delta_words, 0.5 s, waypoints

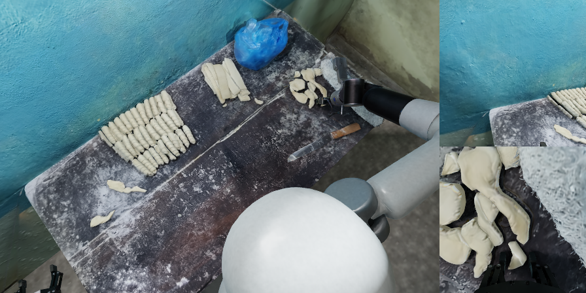R 430 1003 587, 1 91 41, 100 0 -3, 34. L -453 772 -50, -43 28 86, 89 0 45, 69. Camera 1021, 0 93 37, 100 0 0

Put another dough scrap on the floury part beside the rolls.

R down 2 open 1 L right 0
